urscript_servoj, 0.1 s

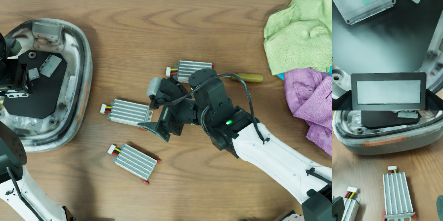R joints 35 90 50 4 -33 -20, 299 62 163, 27 83 -48, 95 -31 -1, 89. L joints 23 119 113 -92 6 25, 345 387 159, -7 -13 -99, 3 -99 13, 64. Camera 30 27 906, 33 -1 -94, 0 -100 1
servoj([0.6089, 1.5653, 0.8775, 0.0662, -0.5728, -0.3561]) # right
rq_move(3) # right
servoj([0.4059, 2.0782, 1.9803, -1.6005, 0.1103, 0.4339]) # left
rq_move(75) # left

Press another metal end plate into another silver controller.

servoj([0.6183, 1.5060, 0.6294, 0.4097, -0.7353, -0.1009]) # right
rq_move(0) # right
servoj([0.3922, 1.9858, 1.8729, -1.6230, 0.2363, 0.6600]) # left
rq_move(89) # left
